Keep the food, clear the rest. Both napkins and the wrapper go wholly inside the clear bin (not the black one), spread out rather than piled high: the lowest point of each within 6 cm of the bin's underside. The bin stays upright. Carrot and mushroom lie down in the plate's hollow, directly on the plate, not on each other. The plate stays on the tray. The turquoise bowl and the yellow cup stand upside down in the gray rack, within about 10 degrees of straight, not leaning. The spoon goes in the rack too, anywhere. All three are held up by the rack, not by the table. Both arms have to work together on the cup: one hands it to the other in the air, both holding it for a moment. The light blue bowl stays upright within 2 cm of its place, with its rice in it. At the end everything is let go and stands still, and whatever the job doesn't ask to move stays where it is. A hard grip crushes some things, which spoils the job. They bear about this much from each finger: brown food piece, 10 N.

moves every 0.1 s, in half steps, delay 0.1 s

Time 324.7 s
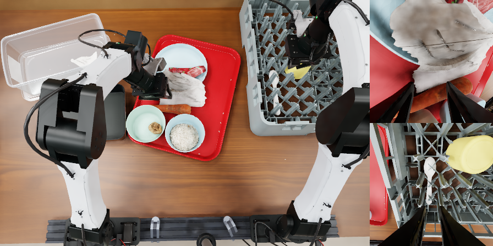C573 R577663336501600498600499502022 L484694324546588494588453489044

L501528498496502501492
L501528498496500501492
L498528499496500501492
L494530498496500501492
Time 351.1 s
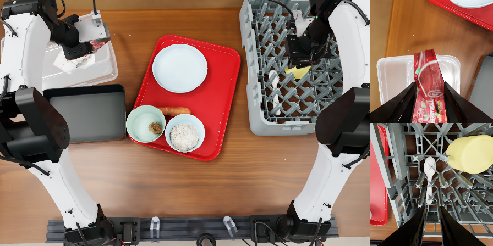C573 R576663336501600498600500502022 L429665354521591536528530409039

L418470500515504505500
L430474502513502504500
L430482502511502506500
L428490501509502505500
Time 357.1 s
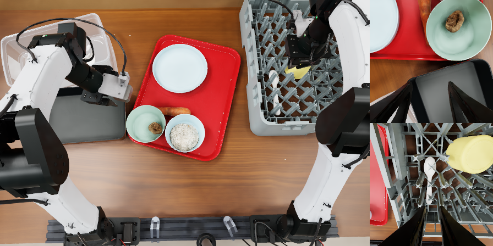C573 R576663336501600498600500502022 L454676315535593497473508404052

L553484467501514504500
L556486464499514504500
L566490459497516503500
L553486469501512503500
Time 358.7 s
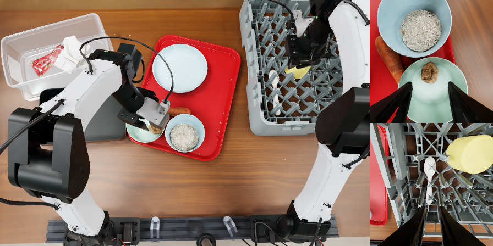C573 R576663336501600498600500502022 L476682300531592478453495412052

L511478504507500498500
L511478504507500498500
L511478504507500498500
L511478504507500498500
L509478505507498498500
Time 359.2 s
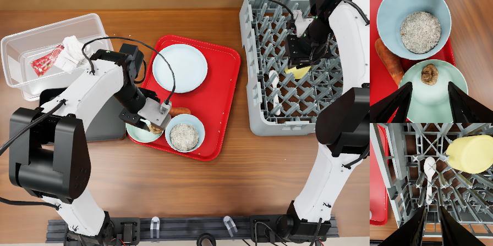C573 R576663336501600498600500502022 L477681299531592478452495412052

L504480506507498498500
L503486505
L503494503
hold
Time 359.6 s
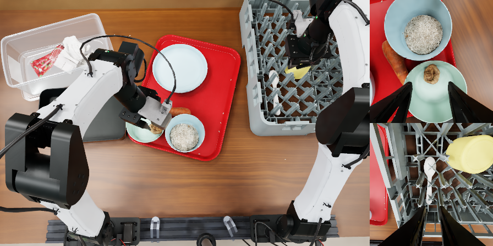C573 R576663336501600498600500502022 L477679300532593481453498412052

hold
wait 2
L500504500500490500500
L498510499500480500500
L496514492497472501500
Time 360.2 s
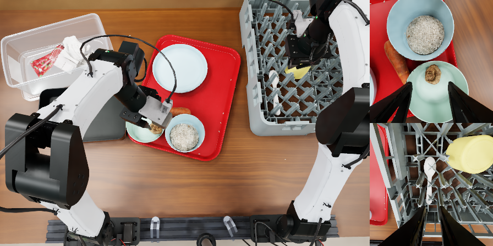C573 R576663336501600498600500502022 L478679301533593484456500410052

L492518485494468500500
L492540485493476502500
L492560485493484502500
L491570482491492501500
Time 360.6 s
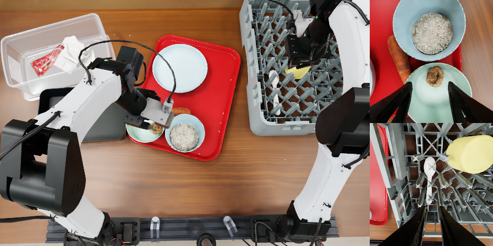C573 R576663336501600498600500502022 L478683301535593490467503406052

L489572482489496503500
L492572480489498503500
L490574480486498504500
L491566478486498504500
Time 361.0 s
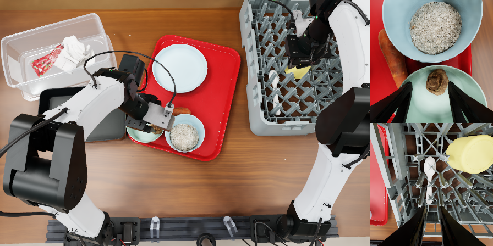C573 R576663336501600498600500502022 L479690301536593491467504406052

L490560480486498504500
L490544480489498503500
L489532482489498503500
L491524484489498503500
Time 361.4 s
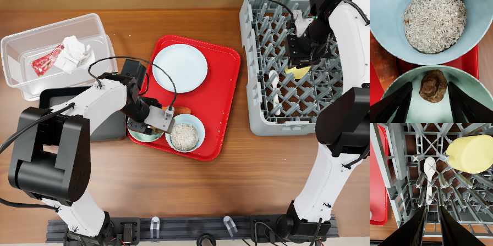C573 R576663336501600498600500502022 L479694301536593491467503405052

L491520484489498503500
L492520487491498503495
L491520489491498503495
L491520489491498503495
L491520489491498503495
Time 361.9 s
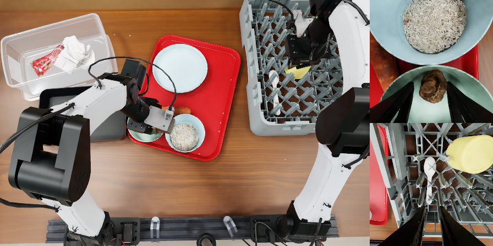C573 R576663336501600498600500502022 L479694301536593491468503405046

L491520489491498503495
L491520489491498503495
L493518489491498501500
L494512494
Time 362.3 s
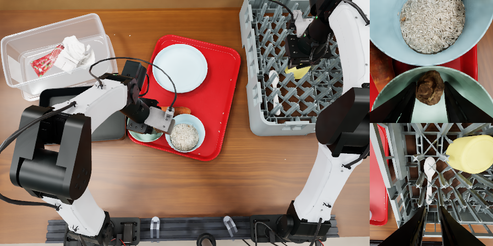C573 R576663336501600498600500502022 L478696300535593488468500405039

L495506496
L496502499
hold
L501502498500500500495
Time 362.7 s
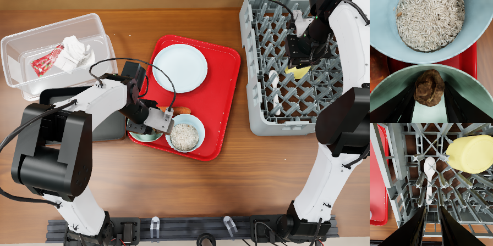C573 R576663336501600498600500502022 L478696299535593487469499405039

L501502498500500500495
L501500498500500500495
L501500498500500500495
L501500498500500500495
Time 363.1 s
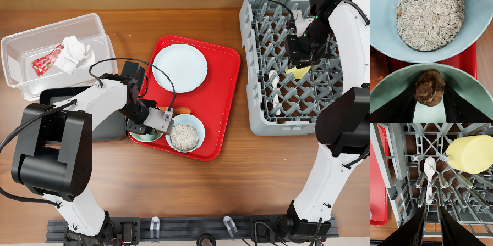C573 R576663336501600498600500502022 L478696299535593487469499405037

L496462511500500500509
L493422527
L496396539507500498500
L502386545516502497500
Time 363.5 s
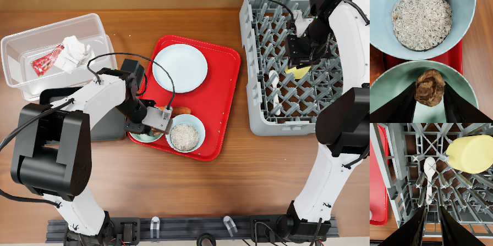C573 R576663336501600498600500502022 L476690299534592481470491405037

L503416528516504497500
L506442527518504497500
L504464520516504497500
L503470516513504498500
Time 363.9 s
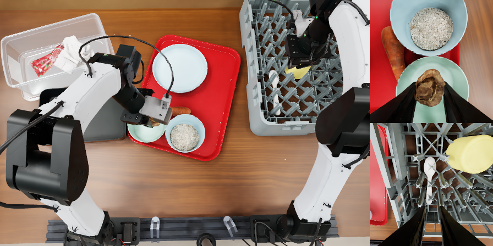C573 R576663336501600498600500502022 L476683301534592482470493405037

L503470516513504498500
L503470516513504498500
L502474513511504497500
L501482509507502498500
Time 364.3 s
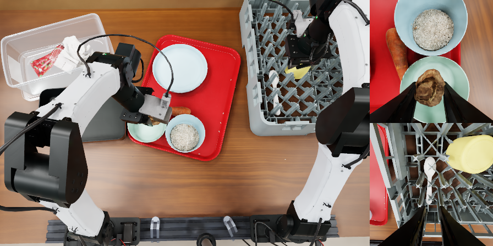C573 R576663336501600498600500502022 L477680303535593486469497405037

L501492503
hold
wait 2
L516500527500494500500
L531498553500488500500
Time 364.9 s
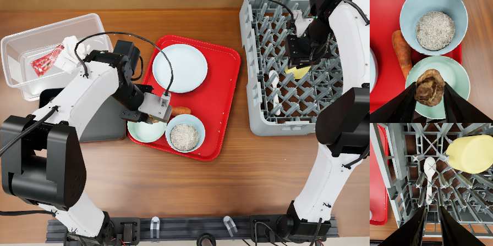C573 R576663336501600498600500502022 L477678304535593488469499405037

L542504571497482501500
L533524539489484503500
L535534535487482502500
L537532546487480502500
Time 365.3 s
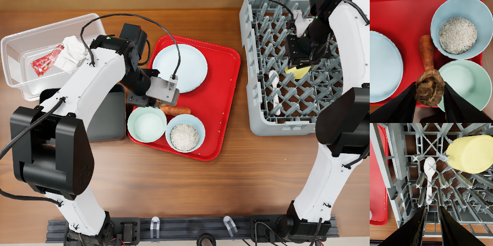C573 R576663336501600498600500502022 L482675314536593494474503403037

L546532564489478503500
L533534541487482502500
L533540539487480502500
L537542548489478503500
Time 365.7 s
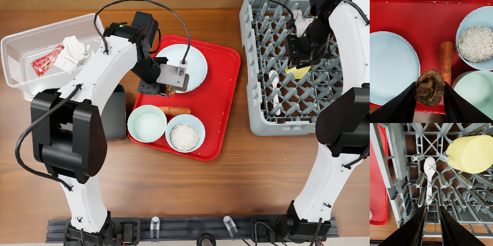C573 R576663336501600498600500502022 L488676324537593496482503402037

L547546562489476503500
L534548537486482504500
L530554537486482504500
L533556547488480504500
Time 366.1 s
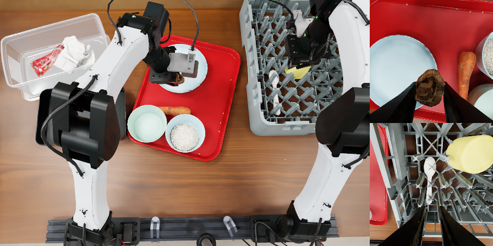C573 R576663336501600498600500502022 L494678334538593498490503401037

L541562560491478503500
L534588543488480504500
L525608527487484506500
L511596512487488506500
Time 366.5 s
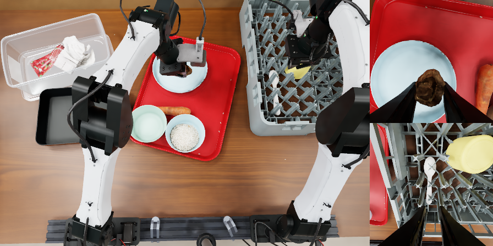C573 R576663336501600498600500502022 L500684343539592501497502400037

L503588503489492507500
L500580500494494506500
L499568497494494506500
L495570484487496508500
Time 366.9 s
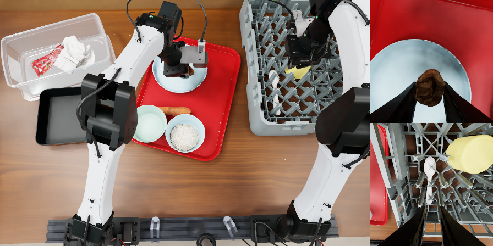C573 R576663336501600498600500502022 L501689346539592504499504400037

L494566479485496508500
L494564481487496508500
L494562481487496508514
L494562481487496508513
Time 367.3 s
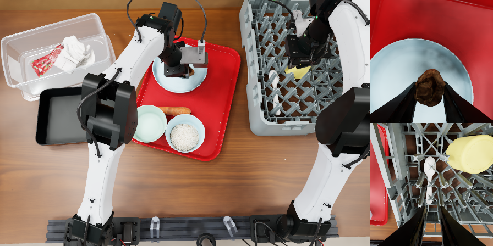C573 R576663336501600498600500502022 L501692345539592502500502400046

L495552484489498507506
L497534489492498504500
L499510496
L501498503
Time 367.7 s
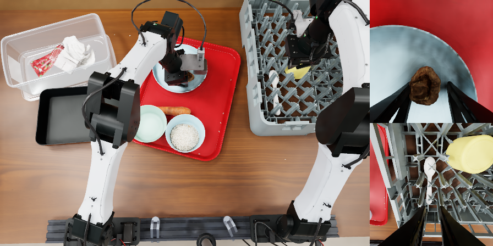C573 R576663336501600498600500502022 L500697343536593498501497400049

L506460513
L511418525
L504392514515500499495
L495384496530500497495
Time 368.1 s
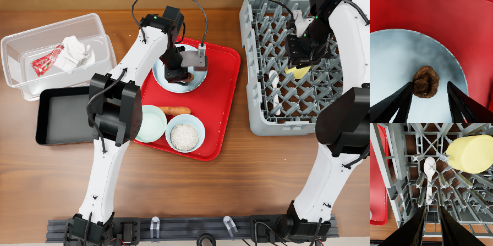C573 R576663336501600498600500502022 L501691344536593497501496400047

L473408453524498504495
L465414440521498507495
L461432439518498510495
L459454434515498513495
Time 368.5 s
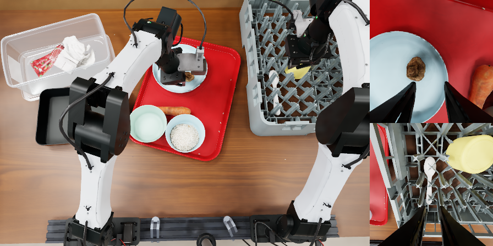C573 R576663336501600498600500502022 L496684334532595504502504400040

L458464431514496515500
L457462433514496515500
L458458437516496514500
L458458437518496515500
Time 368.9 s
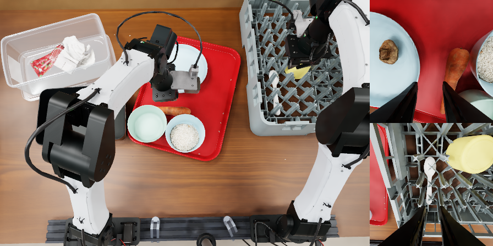C573 R576663336501600498600500502022 L490684321523597507503506400037

L458462437516496514500
L458464437516496516500
L456468437516496516500
L457470439516496514500
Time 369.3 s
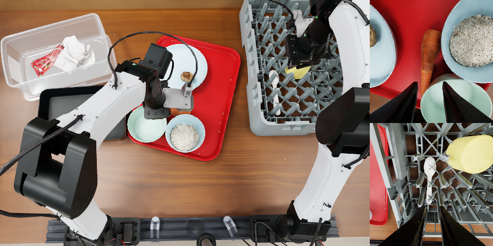C573 R576663336501600498600500502022 L483683308515598510503510401037

L455470439516496514500
L457472439516496514500
L460474442516496514500
L472476465514496509500
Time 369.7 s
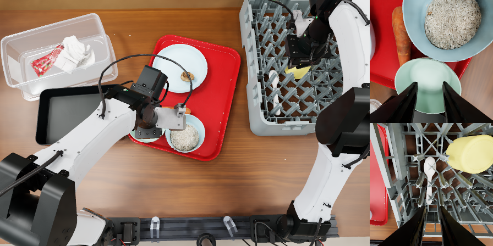C573 R576663336501600498600500502022 L477682295507599514502514401037

L475476475512496508500
L477480475512496508500
L478480472510498508500
L479480476511498506500
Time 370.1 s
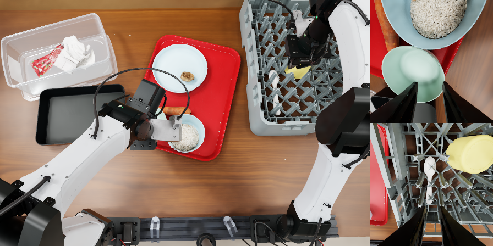C573 R576663336501600498600500502022 L474681290503598517503517402037

L481480481509498505500
L484482484507498504500
L486484485507498504500
L486484485508498503500
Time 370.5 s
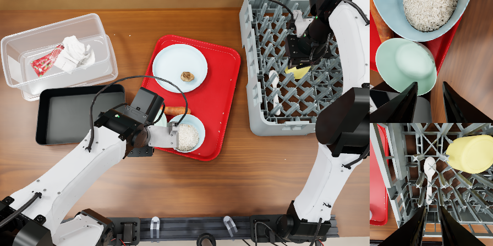C573 R576663336501600498600500502022 L472681287500598519503519402037

L486484485508498503500
L487482487508498503500
L491484491506500502500
L493484496
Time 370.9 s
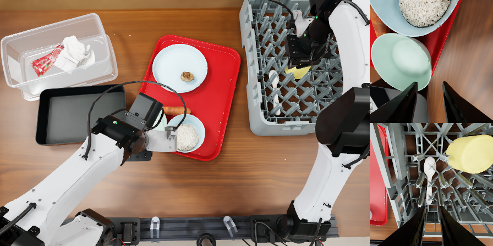C573 R576663336501600498600500502022 L470680285498598520503520402037

L494486498
L496486499
L496486499
L496486499
L496488501
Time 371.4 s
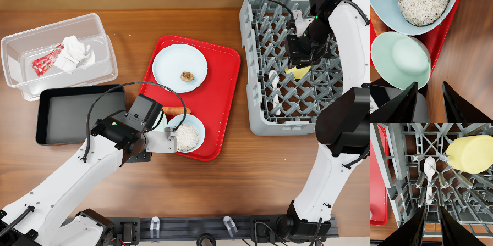C573 R576663336501600498600500502022 L470679285498598521503521402037

L498492499
L498496499
hold
hold
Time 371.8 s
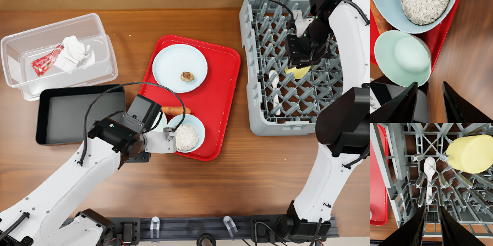C573 R576663336501600498600500502022 L470679284498598522503522403037

hold
L503522503
L505542504
L504554506
L503558503495500503500
L503552503495500503500
